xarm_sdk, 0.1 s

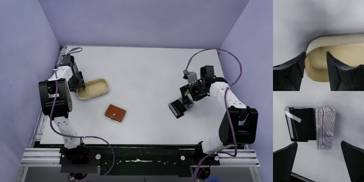R 304 -277 81, 30 29 -91, 50 -86 -11, 86. L 388 373 26, 27 4 -96, 34 -94 6, 40. Camera -165 54 957, 51 -3 -86, 1 -100 4
right.set_servo_cartesian([304.4, -276.6, 80.8, -173.3, -23.5, 27.4])
right.set_gripper_position(845)
left.set_servo_cartesian([388.3, 372.6, 25.6, 176.2, -15.6, 21.1])
left.set_gripper_position(398)

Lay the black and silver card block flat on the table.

right.set_servo_cartesian([306.3, -277.7, 83.1, -173.9, -24.2, 27.2])
right.set_gripper_position(850)
left.set_servo_cartesian([391.4, 373.8, 26.3, 176.3, -16.3, 21.2])
left.set_gripper_position(395)
